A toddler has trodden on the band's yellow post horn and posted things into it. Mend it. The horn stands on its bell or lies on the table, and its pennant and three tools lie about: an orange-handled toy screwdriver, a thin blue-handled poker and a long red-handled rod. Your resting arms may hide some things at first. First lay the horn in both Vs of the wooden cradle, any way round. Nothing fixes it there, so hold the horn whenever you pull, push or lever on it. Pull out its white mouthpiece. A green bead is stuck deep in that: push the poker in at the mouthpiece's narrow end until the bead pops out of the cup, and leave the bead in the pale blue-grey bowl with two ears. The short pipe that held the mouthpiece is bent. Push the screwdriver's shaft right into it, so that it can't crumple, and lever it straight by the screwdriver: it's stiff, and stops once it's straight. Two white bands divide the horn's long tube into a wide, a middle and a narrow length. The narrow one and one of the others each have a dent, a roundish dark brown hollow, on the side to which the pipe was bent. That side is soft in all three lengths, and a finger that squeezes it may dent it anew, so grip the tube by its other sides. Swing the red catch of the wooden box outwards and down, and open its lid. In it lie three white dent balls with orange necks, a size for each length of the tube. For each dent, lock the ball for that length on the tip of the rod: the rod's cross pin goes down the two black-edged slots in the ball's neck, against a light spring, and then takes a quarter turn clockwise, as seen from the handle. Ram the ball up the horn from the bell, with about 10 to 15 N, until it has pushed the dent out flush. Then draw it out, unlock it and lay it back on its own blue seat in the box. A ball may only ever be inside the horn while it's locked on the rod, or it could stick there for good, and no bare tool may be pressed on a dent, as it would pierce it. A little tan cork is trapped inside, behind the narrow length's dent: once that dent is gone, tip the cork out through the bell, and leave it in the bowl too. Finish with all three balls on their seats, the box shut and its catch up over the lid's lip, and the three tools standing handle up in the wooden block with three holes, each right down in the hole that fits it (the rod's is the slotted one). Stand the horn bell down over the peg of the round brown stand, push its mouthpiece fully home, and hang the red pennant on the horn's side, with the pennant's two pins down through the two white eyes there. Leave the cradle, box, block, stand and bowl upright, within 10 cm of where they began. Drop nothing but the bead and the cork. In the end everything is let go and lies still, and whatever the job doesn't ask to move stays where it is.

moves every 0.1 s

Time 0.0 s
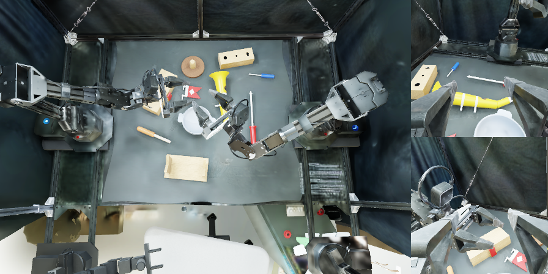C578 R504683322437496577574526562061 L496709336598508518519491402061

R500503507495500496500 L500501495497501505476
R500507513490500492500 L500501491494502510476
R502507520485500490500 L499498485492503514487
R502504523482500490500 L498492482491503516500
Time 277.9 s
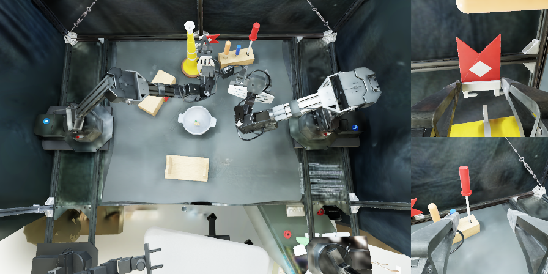C578 R552704356528515595596502472059 L508728398506501600498600499051

L501494499
L501494500
L501496500
L501496500
L501497501
L501497501
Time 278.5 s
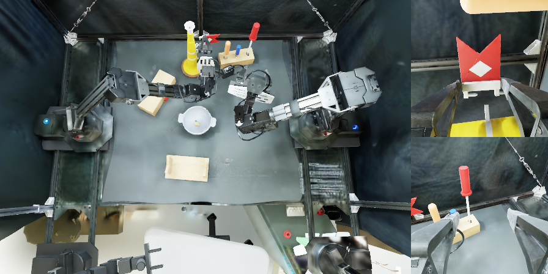C578 R552704356528515595596502472059 L508727398506500600499600500051

L501497500
hold
hold
L500498500
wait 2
L497499497500501500490
L495499494
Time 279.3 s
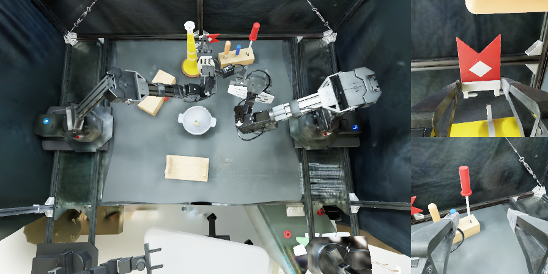C578 R552704356528515595596502472059 L508726398506500600500600500051

L494501492
L495503494
L495504494
L493503494499501502490
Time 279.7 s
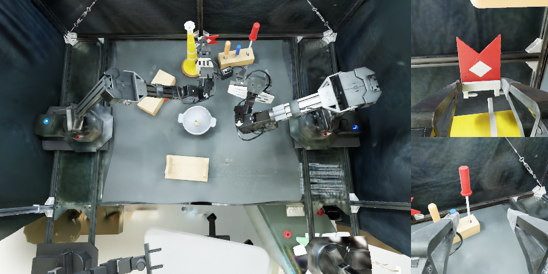C578 R552704356528515595596502472059 L506726396507500600500600500051

L492503493
L494503493
L496505495
L496505497
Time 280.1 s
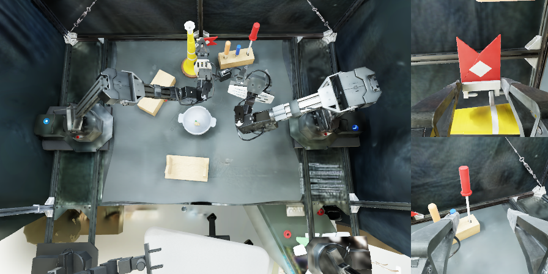C578 R552704356528515595596502472059 L505726394508500600500600500051

L496505499
L497505499
L498504499
L498504499
L498504499
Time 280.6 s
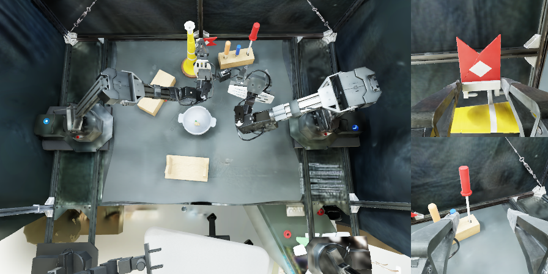C578 R552704356528515595596502472059 L505726394507501600499600499051

L499503499
hold
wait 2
L500504500
L499507499
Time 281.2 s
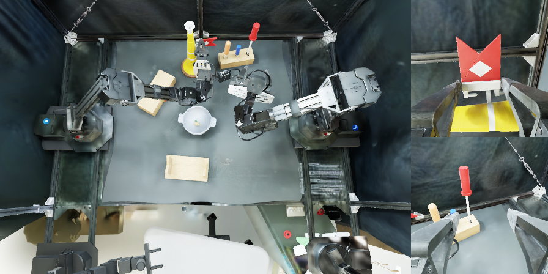C578 R552704356528515595596502472059 L504727394507501600499600499051

L500509499
L500511500
L500514500
L500516500
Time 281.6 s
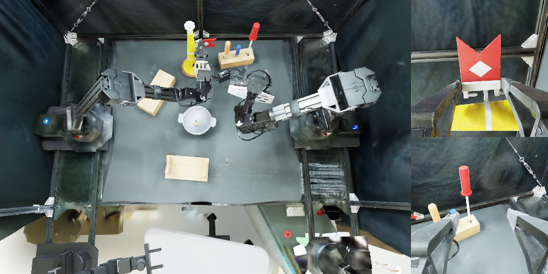C578 R552704356528515595596502472059 L504728393507501600501600499051

L500514500
L500511501
L500509501
L500509501
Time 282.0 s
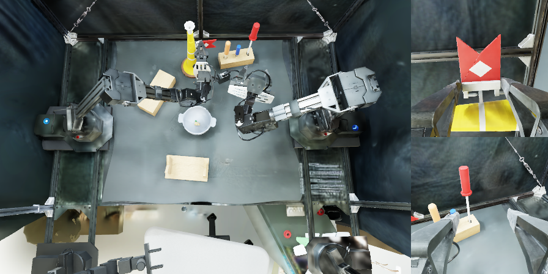C578 R552704356528515595596502472059 L504729393507501600500600499051

L500506501
L500504501
hold
hold
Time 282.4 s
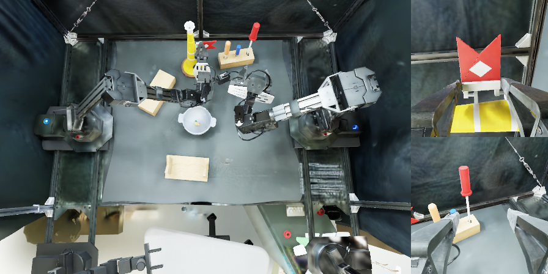C578 R552704356528515595596502472059 L504731393508501600499600499051

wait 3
L500503500499501500490
L499507501
L499507501
L499505500
L499502500
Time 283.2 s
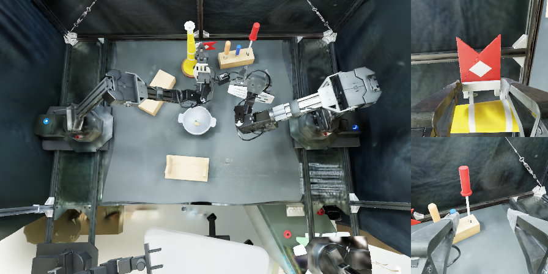C578 R552704356528515595596502472059 L505732393508502600499600498051

hold
L499501500500500500514
L499501500500500500511
L500501500500500500510
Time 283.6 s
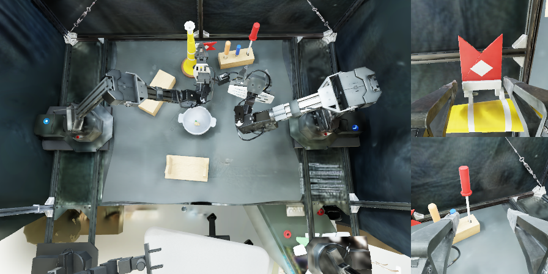C578 R552704356528515595596502472059 L505733393508502600499600498060

hold
hold
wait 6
L499498490
L498499480
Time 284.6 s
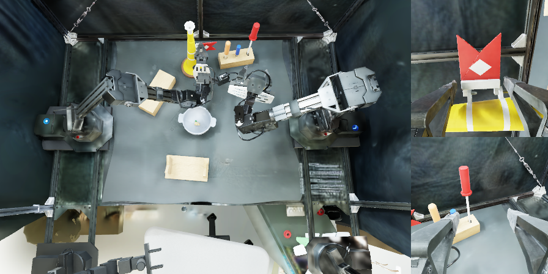C578 R552704356528515595596502472059 L504733393508502600499600498060

L498499482
L500497479
L498495481
L498495482
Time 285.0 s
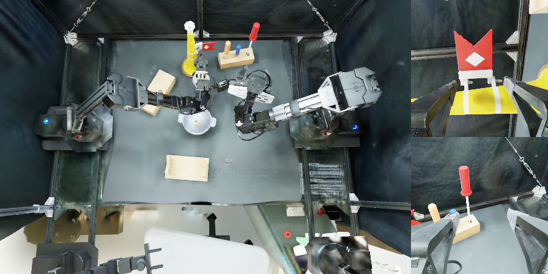C578 R552704356528515595596502472059 L504735386508502600498600498060

L499494485
L499493488
L498492489
L498491490
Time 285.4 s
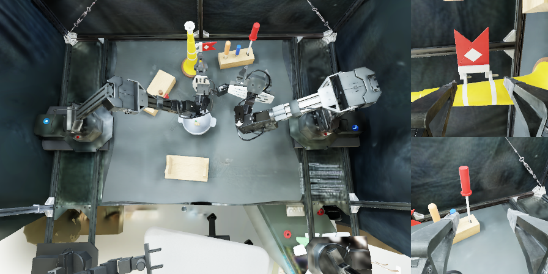C578 R552704356528515595596502472059 L503735382508502600497600498060

L499490490
L499491489
L498492490
L499492493
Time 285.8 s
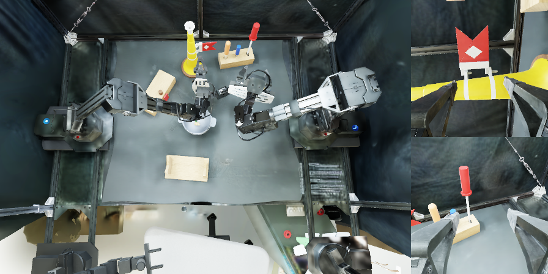C578 R552704356528515595596502472059 L503735379508502600497600498060

L499492496
L499492498
L499492499
L500492499
L499492499
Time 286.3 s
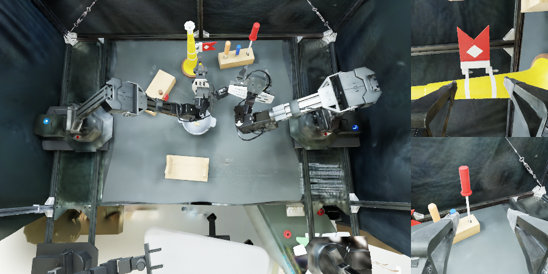C578 R552704356528515595596502472059 L503734379508502600498600498060

L499493499
L500496499
hold
hold
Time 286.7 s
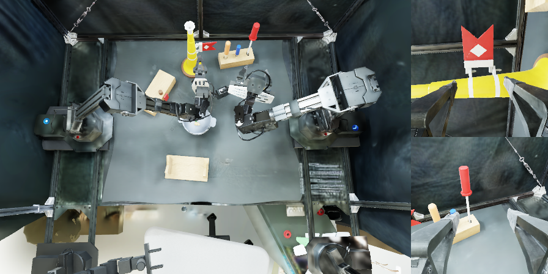C578 R552704356528515595596502472059 L503733379508502600499600498060

hold
hold
hold
hold
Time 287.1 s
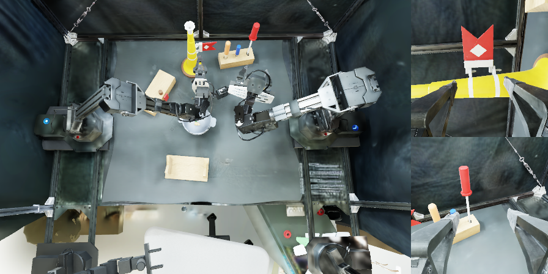C578 R552704356528515595596502472059 L503733379508502600499600498060

hold
hold
hold
hold
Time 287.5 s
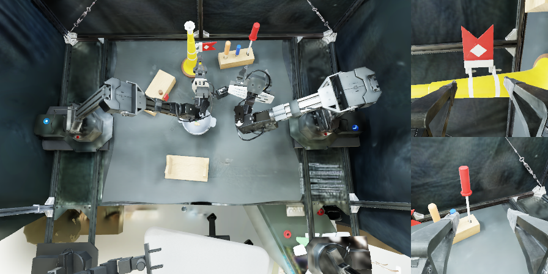C578 R552704356528515595596502472059 L503733379508502600499600498060

hold
hold
hold
hold
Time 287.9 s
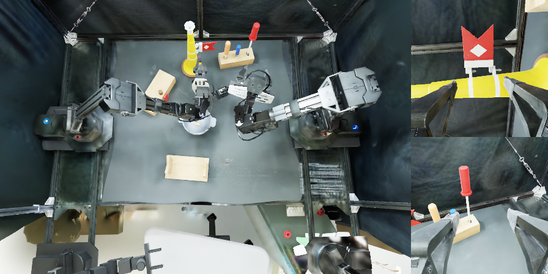C578 R552704356528515595596502472059 L503733379508502600499600498060

done
